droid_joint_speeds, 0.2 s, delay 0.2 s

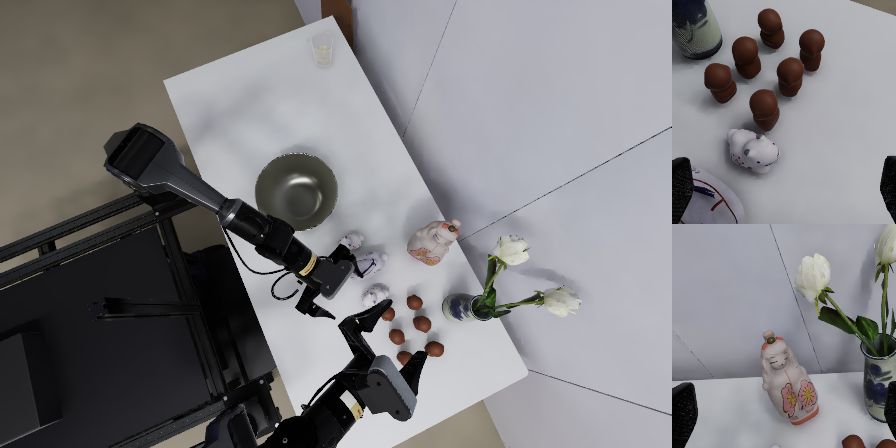R joints 0 62 -55 41 23 -27, 361 -241 369, 88 30 -37, 18 -93 -31, 99. L joints -54 113 -82 -15 15 19, 308 -143 179, 39 -63 -68, -86 -51 -3, 98. Camera 279 -163 953, 10 21 -97, 91 -41 0

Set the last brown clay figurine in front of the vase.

[0.09, -0.19, 0.00, -0.68, 0.00, 0.67, 0.00, -0.04, -0.24, 0.16, 0.15, 0.07, -0.18, 0.00]
